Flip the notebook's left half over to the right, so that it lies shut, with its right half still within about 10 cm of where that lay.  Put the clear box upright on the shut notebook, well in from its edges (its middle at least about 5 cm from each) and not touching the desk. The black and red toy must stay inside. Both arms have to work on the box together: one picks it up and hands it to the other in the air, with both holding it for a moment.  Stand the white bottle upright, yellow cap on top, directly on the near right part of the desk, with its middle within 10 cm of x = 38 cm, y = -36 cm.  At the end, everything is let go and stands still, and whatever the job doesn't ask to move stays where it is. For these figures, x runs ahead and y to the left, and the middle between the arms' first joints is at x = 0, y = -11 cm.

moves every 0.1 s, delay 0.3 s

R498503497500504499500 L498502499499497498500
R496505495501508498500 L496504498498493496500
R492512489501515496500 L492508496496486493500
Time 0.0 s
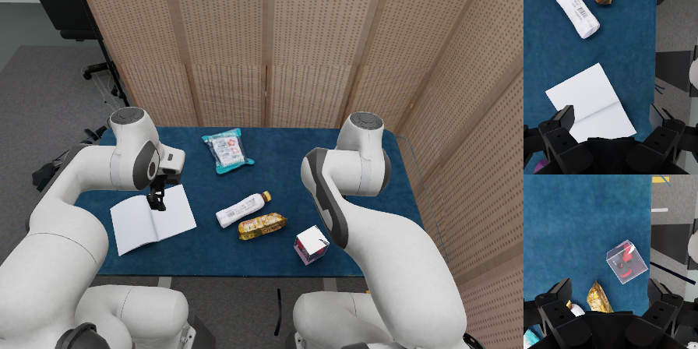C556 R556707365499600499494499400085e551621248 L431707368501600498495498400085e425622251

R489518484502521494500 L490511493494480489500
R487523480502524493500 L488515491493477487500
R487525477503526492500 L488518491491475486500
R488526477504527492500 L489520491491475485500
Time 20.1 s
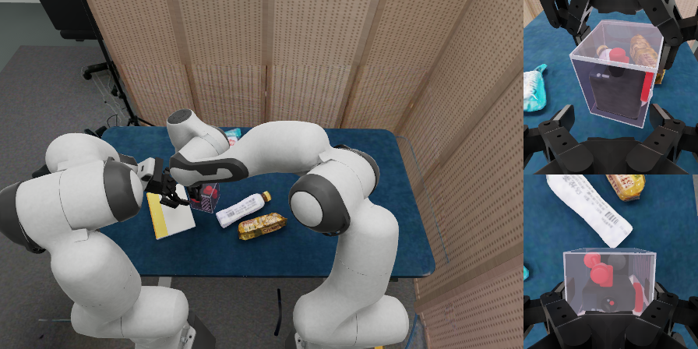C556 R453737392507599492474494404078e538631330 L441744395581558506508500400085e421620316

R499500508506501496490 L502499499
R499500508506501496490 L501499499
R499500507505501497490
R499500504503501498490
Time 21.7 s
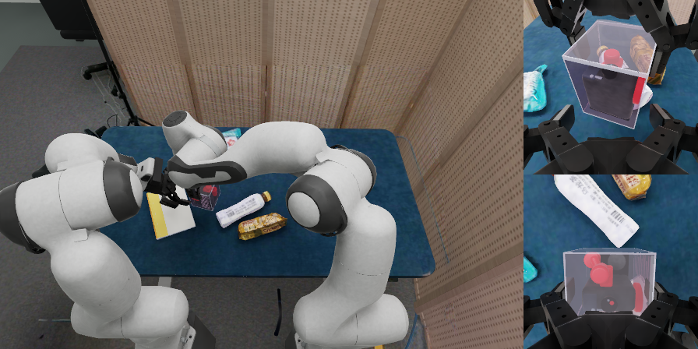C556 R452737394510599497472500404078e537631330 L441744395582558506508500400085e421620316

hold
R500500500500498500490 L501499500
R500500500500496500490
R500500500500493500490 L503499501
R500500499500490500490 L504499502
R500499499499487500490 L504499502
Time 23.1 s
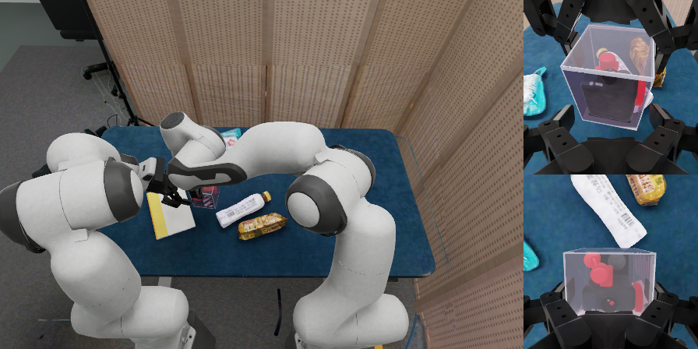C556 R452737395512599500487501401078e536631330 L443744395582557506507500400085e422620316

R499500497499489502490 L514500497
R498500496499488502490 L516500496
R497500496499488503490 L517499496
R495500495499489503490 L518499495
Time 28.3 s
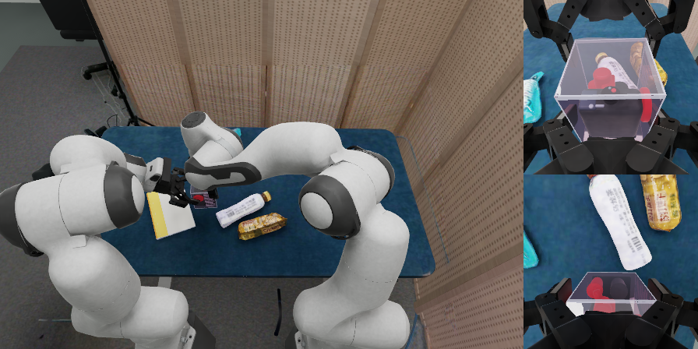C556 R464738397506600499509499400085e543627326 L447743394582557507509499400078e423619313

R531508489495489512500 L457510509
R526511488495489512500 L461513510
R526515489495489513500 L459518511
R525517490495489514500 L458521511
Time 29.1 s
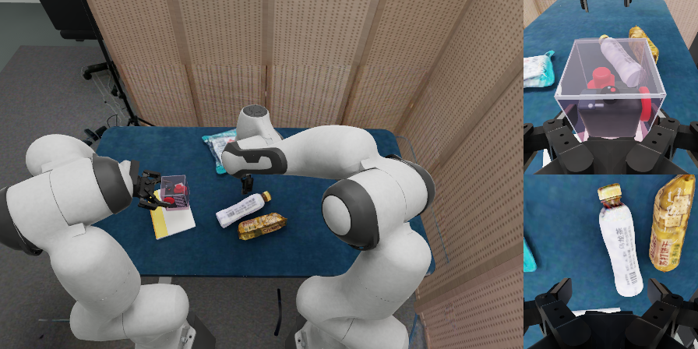C556 R485740400483598492531497405085e554622318 L421744392581558508510499401078e416621318

R500529490493490516500 L484533509501504499490
R496530490493491516500 L491529509501504499490
R493529491493492515500 L496525510501503499490
R493526492494494514500 L499521511502502499490
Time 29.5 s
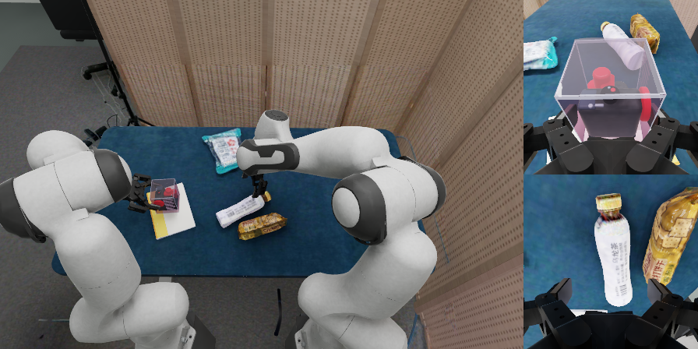C556 R492745399474596486542498409085e560624321 L412750392581558508510499401078e413625325

R492522493495496511500 L500517511502502499490
R492517495497497508500 L501514512503501499490
R492514496498498506500 L501512512503501499490
R492512496498498505500 L501512513503501499490
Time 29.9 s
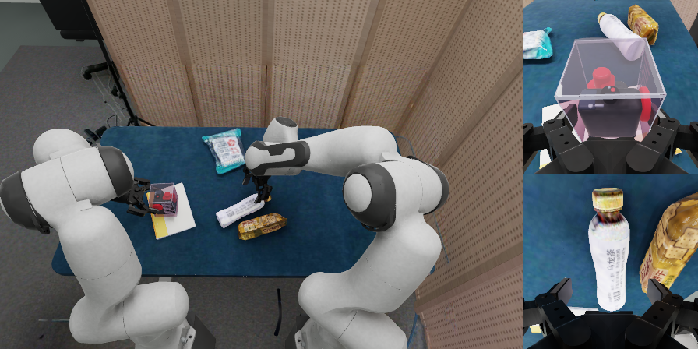C556 R492753398466592480548499413085e566629327 L410756392581558505509497400078e412628330

R493512496498498504500 L501512513503501499490
R493513495498498504500 L501513513503501499490
R494513496499498503500 L501512513503501499490
R494510496499498503500 L502512513503500499490
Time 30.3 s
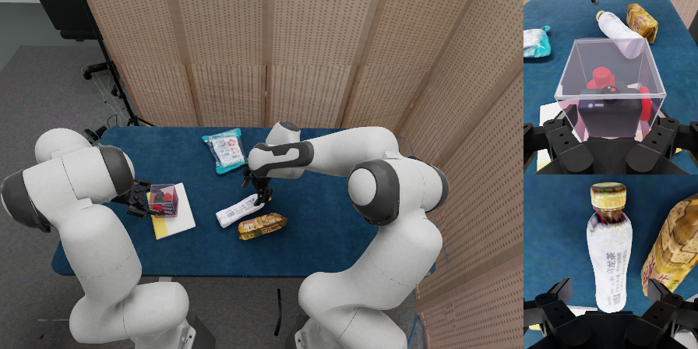C556 R491756397462590478549500413085e569632330 L410757391581558505508497400078e412629331

R495508496499498502500 L502511513503500498490
R496506496499498502500 L502510513503500498490
R496506497499498502500 L502510514503500498490
R496506497499498502500 L502509514503500499490
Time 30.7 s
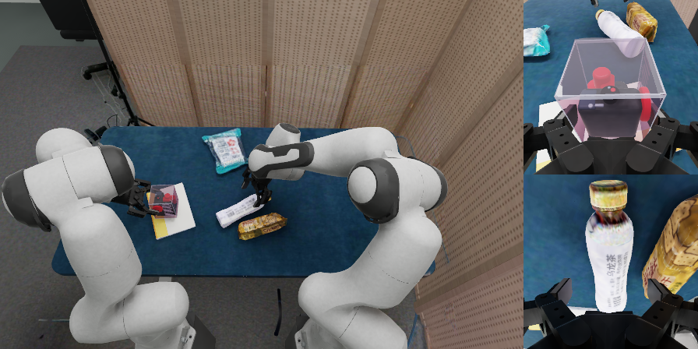C556 R491758397461589478549500413085e569633332 L410757391581559505508497400078e412629331

R496506497499498502500 L502509514503500499490
R496506497499498502500 L502509514503500498490
R496506497499498502500 L502509514503500498490
R497505498 L502509514503500498490
R497503499 L502509514503500498490
R498501500 L502509514503500498490
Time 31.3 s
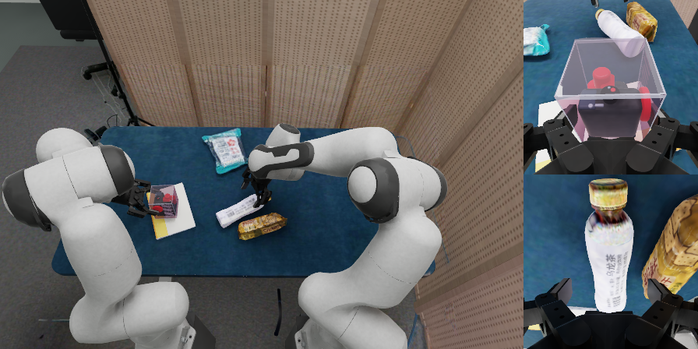C556 R490759396461589477550500413085e569633332 L410758391581559504508497400078e412629331

L502509512503500499490
R500499502 L502507508
R500498502 L501504504
R500498502 L501500502
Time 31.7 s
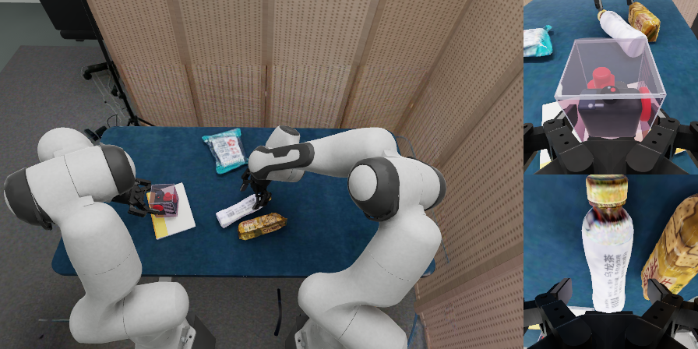C556 R490760395460588476551500414085e570634333 L410759393581558506508499400078e411630333

R500498502 L501498502
R500498502 L501497501
R500498502 L501497501
R500498502 L501497501
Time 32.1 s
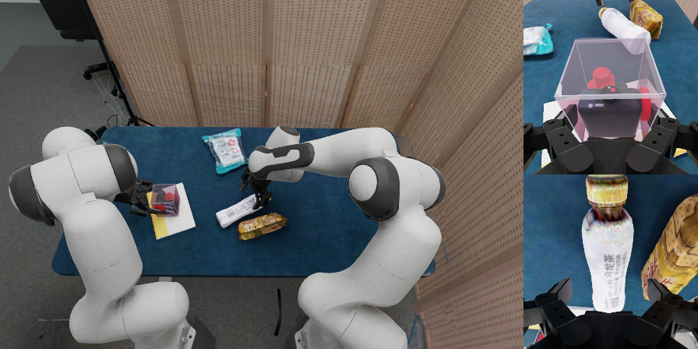C556 R490760396460588476551500414085e570634333 L410761394582558506507499400078e411632335

L501497501
L501497501
L501497501
L501498500
L501498500
L501498499
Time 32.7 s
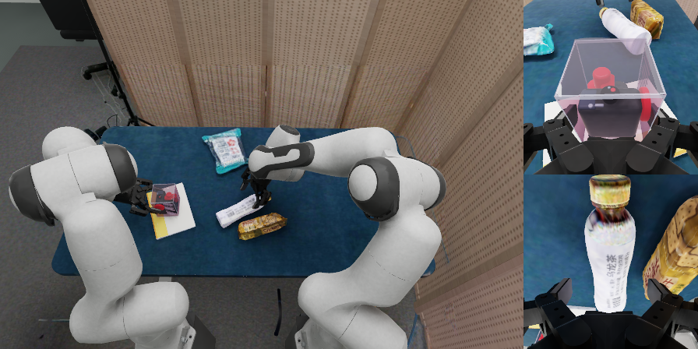C556 R490760396459588476551500414085e570634333 L410761395582557506508499400078e411632335

L501498499
R498506497500500500485 L501501499
R495511496500500500485 L501503499
R490521493500500500486 L501509499
R487531492 L501514499
R485536491 L501517499
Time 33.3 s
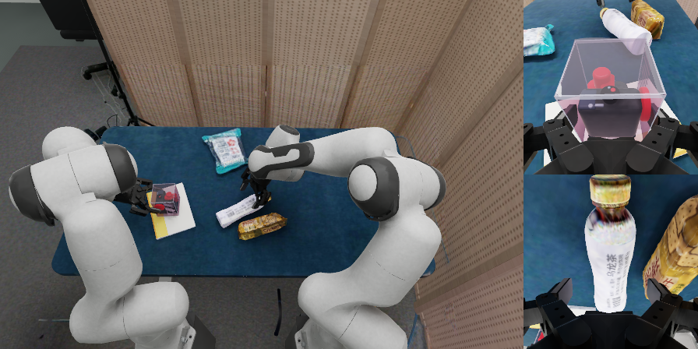C556 R489760396460588476551500414077e570635334 L410761395582557506508500400078e411632335

R485537490 L500518499
R487533490 L499515499
R489529492 L497512501
R493521495 L497508501500500501514
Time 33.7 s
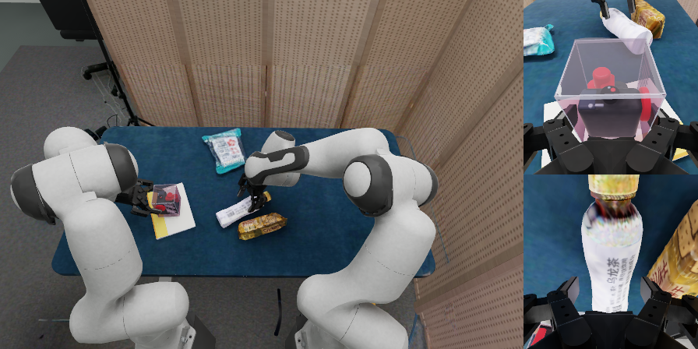C556 R486767394460588476552500415070e568638337 L411762395582557507508500400078e411633336

R495515497500503498500 L497506502500500501507
R498509499501503498460 L497505501500500501507
R500504501501503498460 L498505501
R501502502501503498460 L498505500
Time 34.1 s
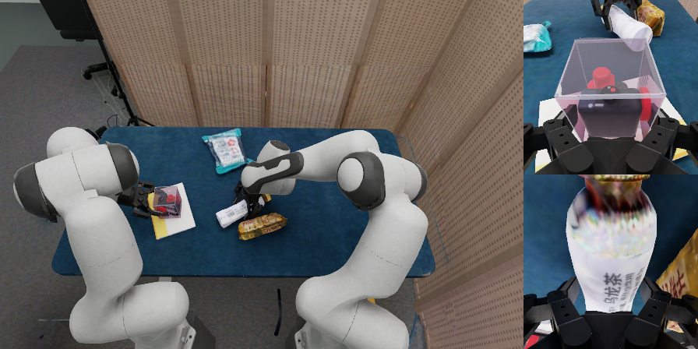C556 R482775391459588475553500415070e567642342 L411765394582556506508500400080e411634338

R502501502501503498460 L498505500
R501500502501503499460 L498505500
R501500502501503499460 L498505500
R501500502501503499460 L499505500
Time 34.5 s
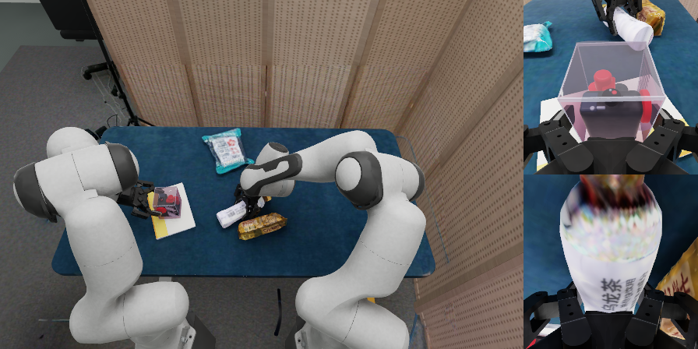C556 R482776391459588475553500415052e566643343 L411764395582556506508500400085e411634338

R501500502501503499490 L499505500
R501500502501503499490 L499505500
R501500502501503499490 L498504500
L498504501
L498503501
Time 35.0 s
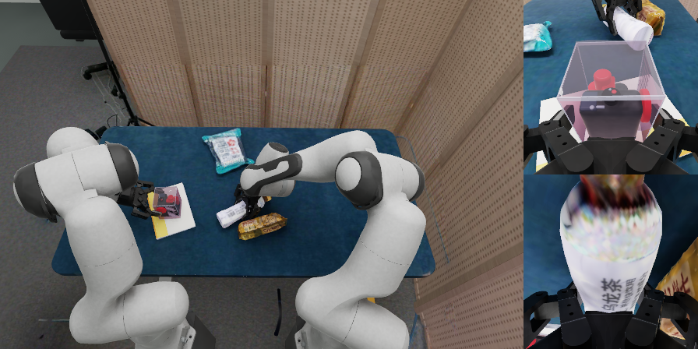C556 R482776391459588475553500415052e566643343 L411765394582556506508500400085e410635338

L498502500
R501491499 L495499500
R501482499500500499490 L492497499
R504468499501502494490 L489495499
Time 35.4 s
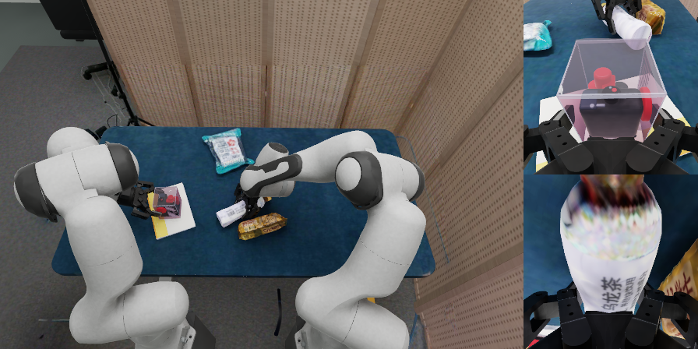C556 R482776392460588476551500414052e567643343 L410765395582556506508500400085e410635338

R506454498503503488490 L487493498
R508458496503502488490 L490493497
R517452492504502481490 L490492495
R524450490505503476490 L490490494
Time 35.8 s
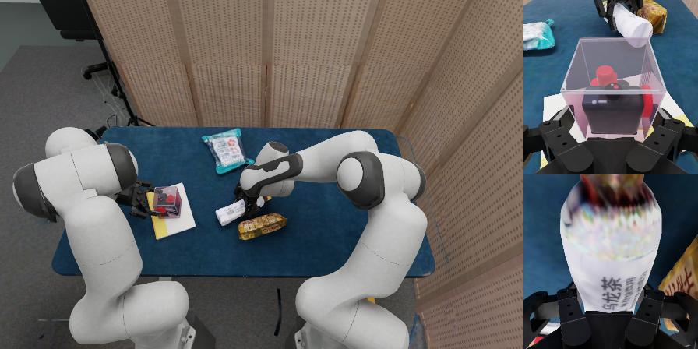C556 R481774393459588478549501413052e566642342 L409765395582557507509501400085e410635338

R523460490504502479490 L491491493498502501500
R528458490505503477490 L486488492498503501500
R533458489506504475490 L482485490497503501500
R530466491505503480490 L484485490497503501500
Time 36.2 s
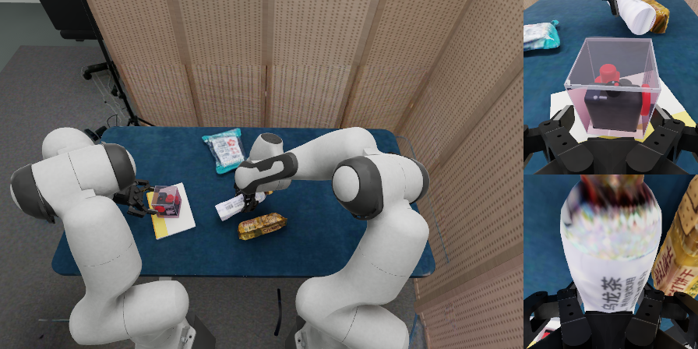C556 R483764393470594482545497411052e561633334 L406764396582557509510502401085e409635337

R536465491506504478490 L480482490497502501500
R541464490506504476490 L476478490497502501500
R535471491505504479490 L481480490497502500500
R539469490505504478490 L478477490496502500500
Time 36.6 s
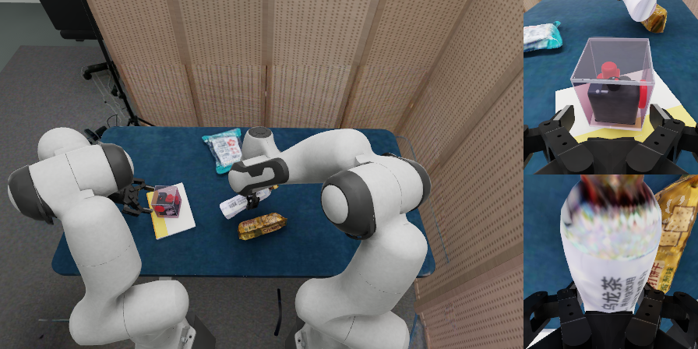C556 R489755391487598487541493409052e554625322 L402762396582557509509502400085e408635337

R542468490506505476490 L476475489496502501500
R536472490505504480490 L481479490496501501500
R540471490506505479490 L483480491496501501500
R544470489506505477490 L486482490495501501500
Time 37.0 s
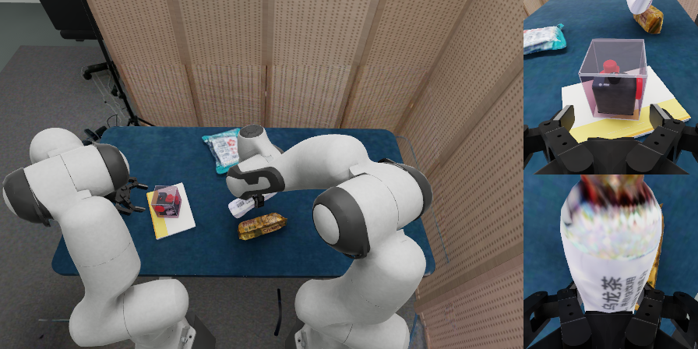C556 R498750390505600491535490407052e549620314 L396758396582556509509503400085e406635336

R537474490505504480490 L491485490495502501500
R541474488505505479490 L494488490495501501500
R544474488506506477490 L498490491495501501500
R538477489505505480490 L499492490495501501500
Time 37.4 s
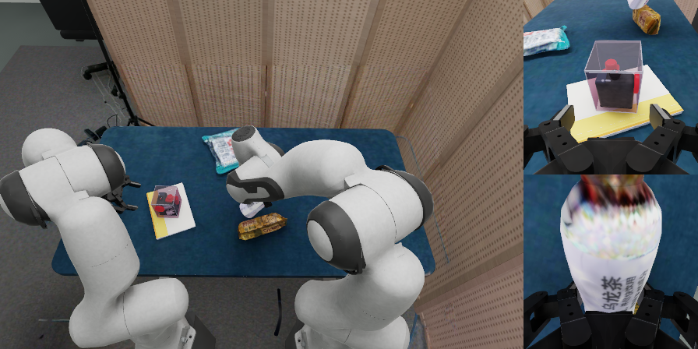C556 R508746389522597496528489405052e546618307 L391754396582556509509504400085e404634335

R541477488506505479490 L500492490495501501500
R545477487506505477490 L500492490495501501500
R538478488505504480490 L500492490496501501500
R541479486505505478490 L500492490496501501500
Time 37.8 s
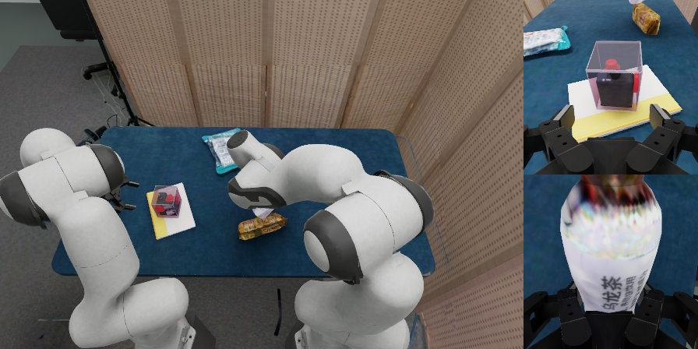C556 R518743387539592498521489403052e544617303 L390754396582556509509504400085e404634335

R545480486506506476490 L500492490496502501500
R537481488505505480490 L500492490496502501500
R539485487504505479490 L500492490496502501500
R542488487505506477490 L499492490496501501500
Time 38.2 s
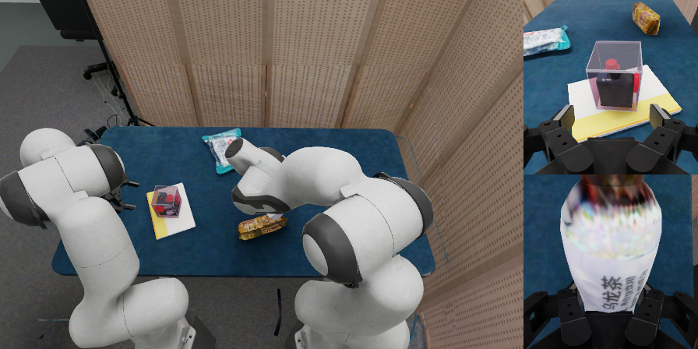C556 R529742385554584501515491402052e544617302 L390754396582556509509503400085e404634335

R535489489503505480490 L499492490496501501500
R536497488503506479490 L500492492496501501500
R537503488503507478490 L500492493496501501500
R529503490502506482490 L500493494497501501500
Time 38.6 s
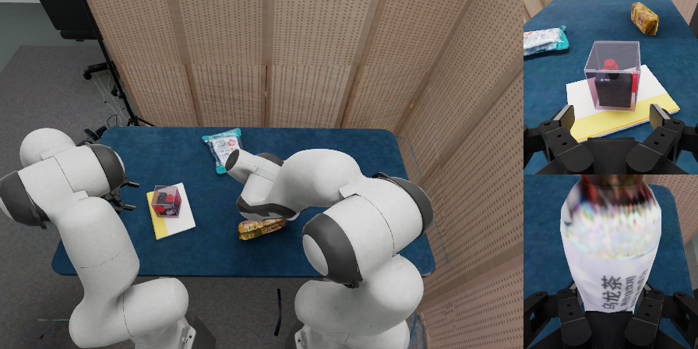C556 R540740383570572503509496400052e544617303 L390753395582556508508503400085e404634335

R525511490500505485490e507512534 L500493494497500501500
R521513493500505487490e505513533 L500494494497500501500
R522511494500504487490 L500494494497500501500
R520508494500504487490 L500494494497500501500
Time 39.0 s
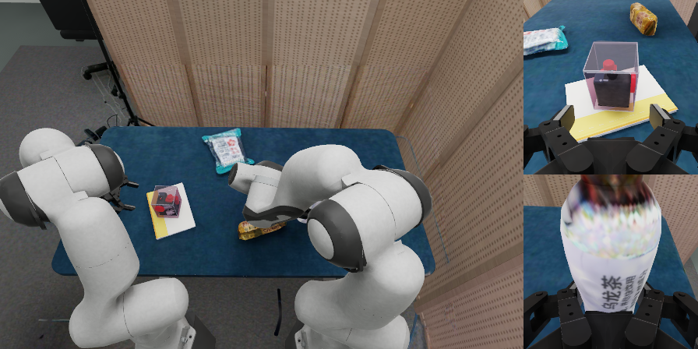C556 R550742381581559503504500400052e546619310 L390753395582557508508502400085e404634335

R514502496499503490490 L500494494497500501500
R511499498499503492490 L500494494497500501500
R508496500499502493490 L501494495
R507494501499502493490 L502495496
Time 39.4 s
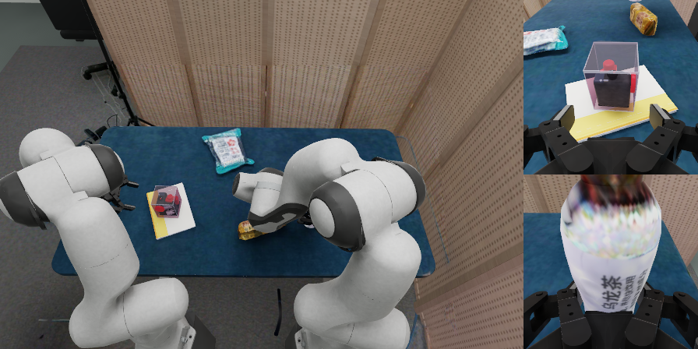C556 R555749379585553502501501400052e548622318 L390753395582557508508502400085e404634335

R507494501499502493490 L503498497
R507495501498502494490 L503501497
R507496501498502494490 L503502498
R507496501498502494490 L502503498
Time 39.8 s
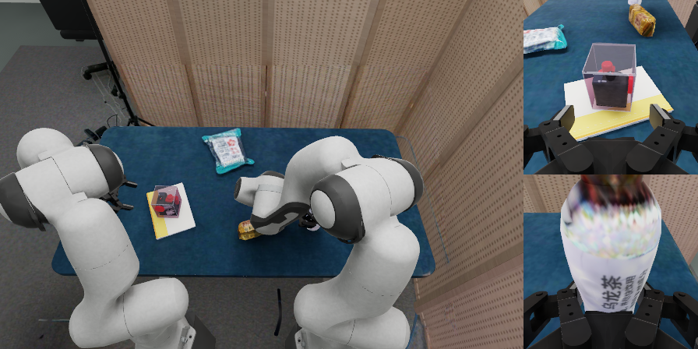C556 R557753378586552501501502400052e549624322 L389751394582557507508500400085e404633334

R506494501499502494490 L502503499
R505491502499502494490 L502503499
R505488502499502494490 L502503499
R504486502498501494490 L502503499
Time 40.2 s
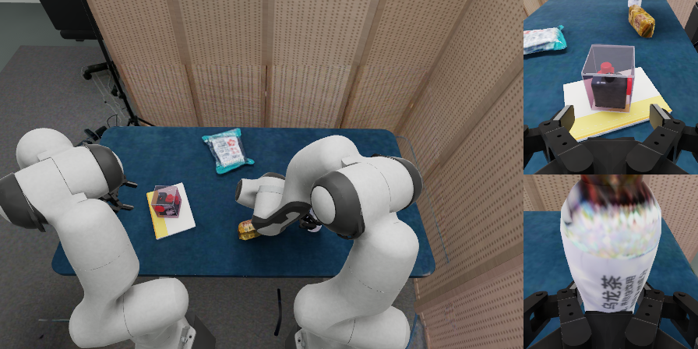C556 R557755378586551501500502400052e550626324 L389751393582557506508500400085e405633333

R505486502498501494490 L502502499
R505486502498501494490 L501502500
R505486502498501494490
R505486502498501494490
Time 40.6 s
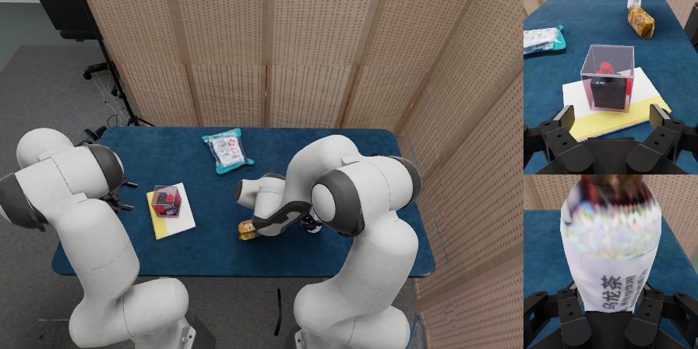C556 R557756378586552501500502400052e550626325 L390751393582557506508499400085e405633333

R505486502498501494490 L499501501
R504487502498501494490 L499501501
R503491501498501496490
R502495499498501498490
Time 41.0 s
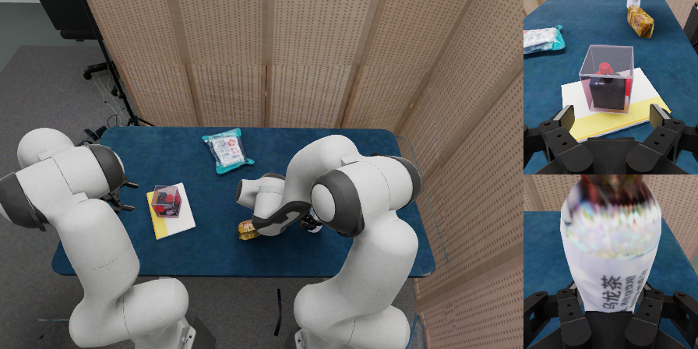C556 R558756378586550501500502400052e550626325 L390751393582557506508499400085e405633333

R502498498
R502498497
R502498497
R501498497
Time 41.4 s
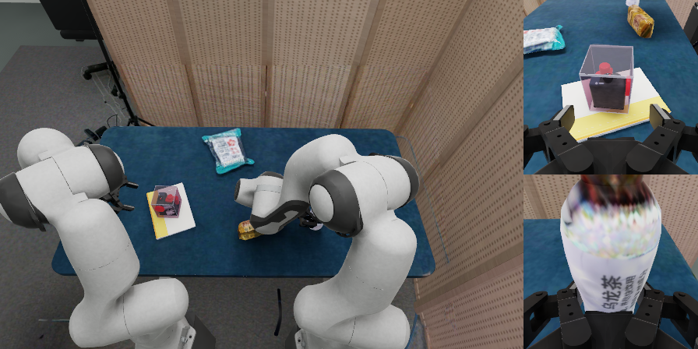C556 R558753379588547501500502400052e549626326 L390751393582557506508499400085e405633333

R501498497
R501498497
R501498498
R501498498
R500499498
R500499498
R500499498
R500499498
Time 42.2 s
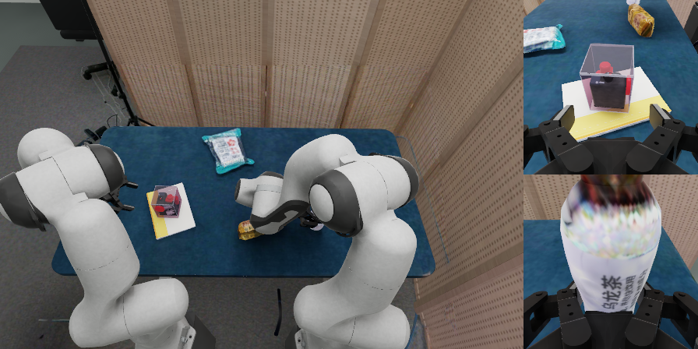C556 R559753379588547501500501400052e550627326 L390751393582558506508499400085e405633333

R500499498
R500499498
R500500498
R500500497
R500500497
R499500497
R499503497
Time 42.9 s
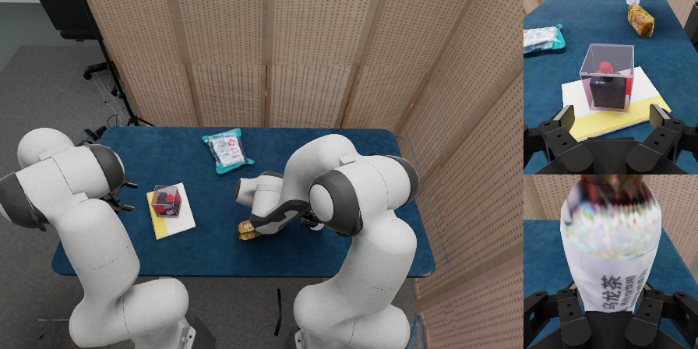C556 R559753379589546500500501400052e550627326 L390751393582558506508500400085e405633333

R499505497
R499511498
R500515498498501501490
R499516499
R499515500
R499511502
R499507503
R500504503503499499533
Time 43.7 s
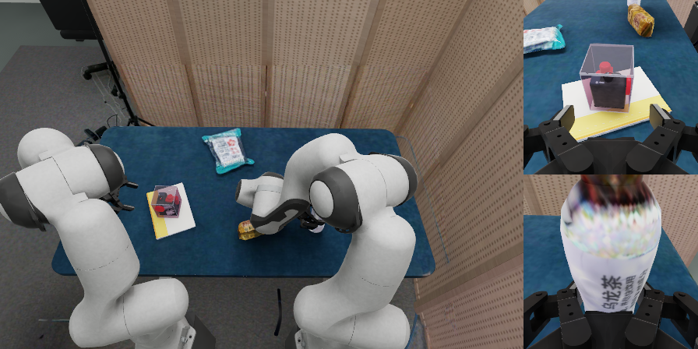C556 R559756378588547498499498400052e550628328 L390751393582558506508500400085e405633333

R500502503503499499533
R500501503503499499533
R500502503503499500526
R499504503503499500515
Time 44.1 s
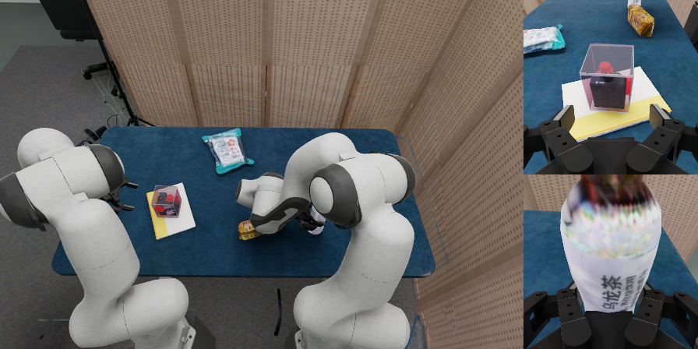C556 R559758378588547497498496400056e551630330 L390751393582558506508500400085e405633333

R499506502503499501500
R499506501503499501500
R499507501503499501500
R499507500503499501500
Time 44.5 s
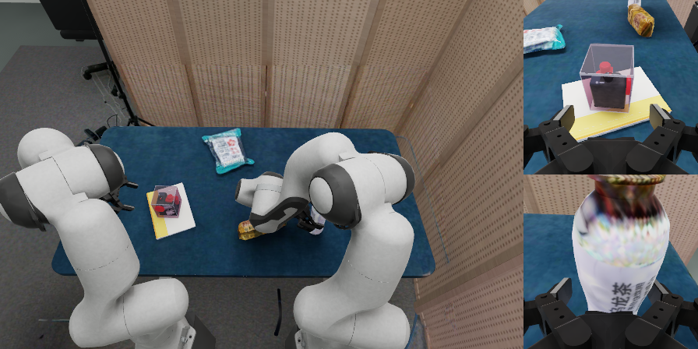C556 R559757378589546497498497400085e550630330 L390751393582558506508500400085e405633333

R499507500503499501500
R499507500503499501500
R500507500503499501500
R500507500503499501500
R500507500
R500507500
R496505501
R492503500
R484498500
R477493500
R472489500
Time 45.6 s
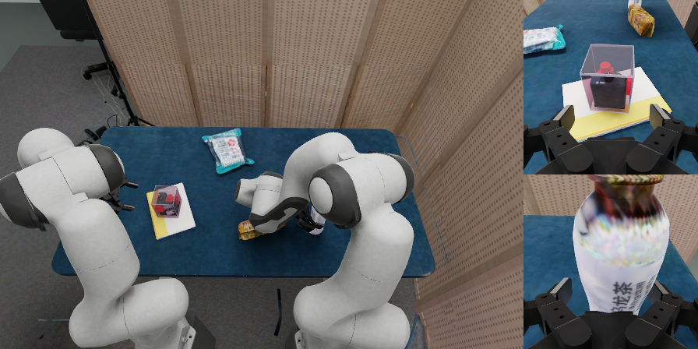C556 R559757378589546497498499400085e550630330 L390751393582557506508500400085e405633333

R471486499
R476487496
R479488495499503501500
R483489494498503501500
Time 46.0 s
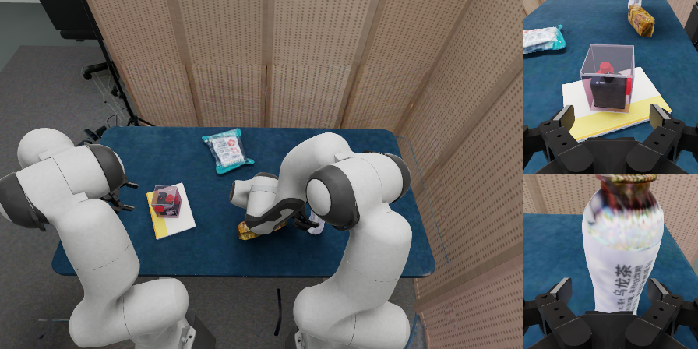C556 R553756380589546501501500400085e548630330 L390751393582557506508500400085e405633333

R485490494498504501500
R486491494498504501500
R487492494498503501500
R488492493498503501500
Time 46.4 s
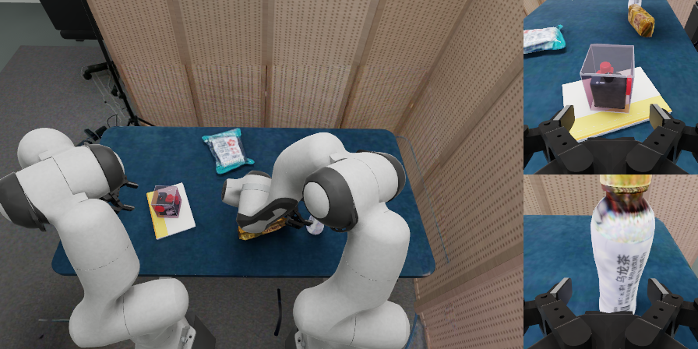C556 R548753380589546502502501400085e546630330 L390751393582557506508500400085e405633333

R488492493497503501500
R487492493497503501500
R489493493497503501500
R492495494497503501500
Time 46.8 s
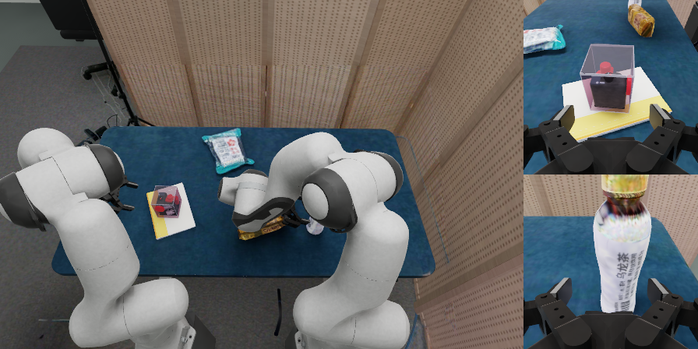C556 R545751380589546502502502400085e546629330 L390751393582557506508500400085e405633333

R494496493497503501500
R496497493497503502500
R496498493497503502500
R496498493497503502500
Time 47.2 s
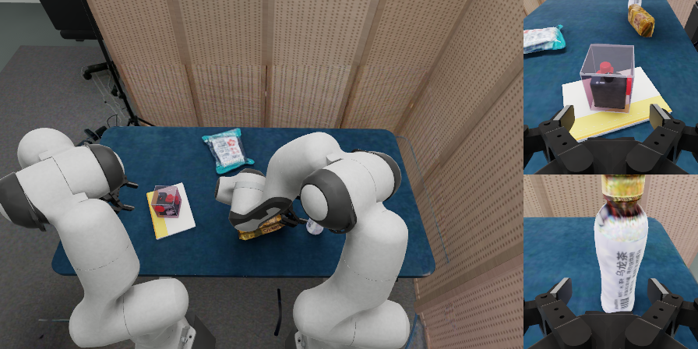C556 R543750380589546502501502400085e545629329 L390751393582557506508500400085e405633333

R496498493497503502500
R496498493497503502500
R496498493497503502500
R496497495497502501500
R498497498
R500497499
R501498500
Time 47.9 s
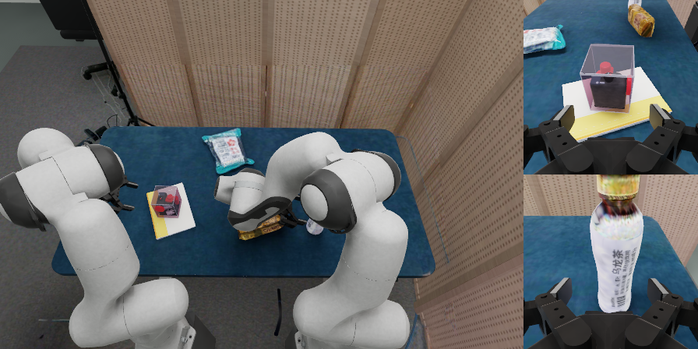C556 R542750379588547500499501400085e545629329 L390751393582557506508500400085e405633333

R502499499
R502499499
R502499499
R502499499
R502499499
R502499500
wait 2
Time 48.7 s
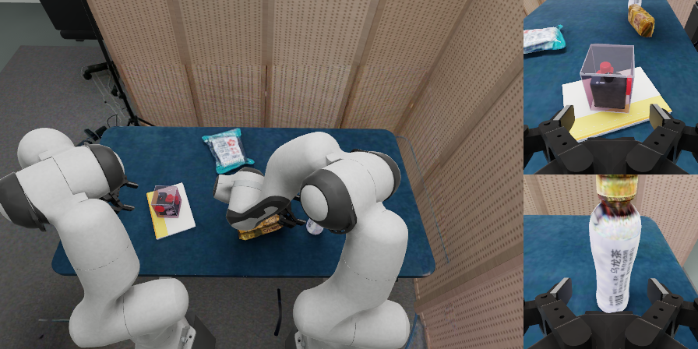C556 R542750379588547499499500400085e545629329 L390751393582557506508500400085e405633333

hold
hold
hold
hold
